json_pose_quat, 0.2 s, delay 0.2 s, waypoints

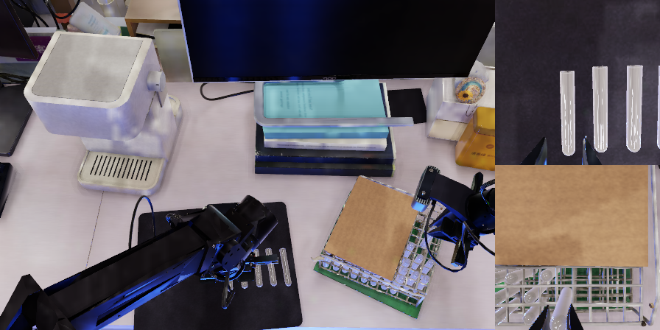R 354 -279 127, 16 40 -90, 91 -42 -2, 10. L 312 71 50, 24 4 -97, 8 -100 -2, 22. Camera 3 -1 866, 54 4 -84, 2 -100 -4
{"right": {"position": [0.354, -0.279, 0.127], "rotation": [0.130, -0.822, -0.524, -0.183], "gripper": 0.010}, "left": {"position": [0.312, 0.071, 0.050], "rotation": [0.015, -0.992, -0.036, -0.122], "gripper": 0.022}}

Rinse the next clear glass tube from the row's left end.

{"right": {"position": [0.354, -0.279, 0.102], "rotation": [0.130, -0.822, -0.524, -0.182], "gripper": 0.004}, "left": {"position": [0.320, 0.073, 0.020], "rotation": [0.015, -0.992, -0.037, -0.122], "gripper": 0.021}}
